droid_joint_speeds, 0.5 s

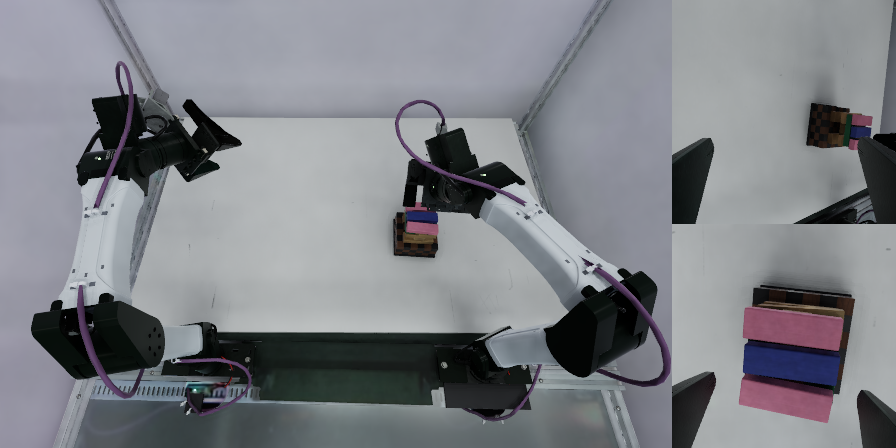R joints 25 82 73 -46 14 24, 328 -185 182, 59 2 -81, -4 -100 -5, 89. L joints 10 76 79 -39 34 -34, 366 264 299, 75 -42 -51, 11 -68 72, 92. Camera -103 13 852, 48 2 -88, 2 -100 -1

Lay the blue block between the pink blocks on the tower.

[0.00, -0.01, -0.01, 0.01, 0.00, 0.00, 0.02, 0.00, 0.00, 0.00, 0.00, 0.00, 0.00, 0.00]
